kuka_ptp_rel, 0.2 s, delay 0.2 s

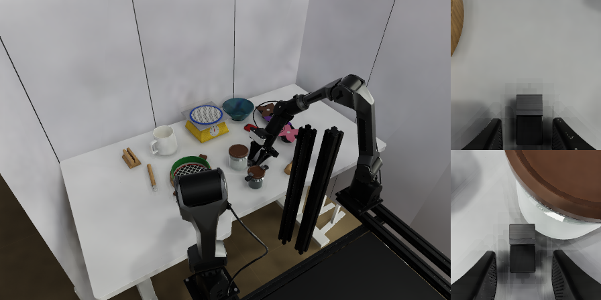R joints 19 111 -63 48 45 -108, 310 -69 17, -4 57 -82, 100 5 -1, 35. L joints -18 76 -18 -74 18 103, 211 166 15, 34 -45 -83, -80 -61 0, 31. Camera -393 497 848, 64 -40 -66, -53 -85 0

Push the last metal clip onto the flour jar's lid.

R: GRIP(33.9)
L: PTP_REL {A1 -0.01, A2 -0.09, A3 -0.05, A4 0.49, A5 0.03, A6 -0.47}
L: GRIP(31.8)
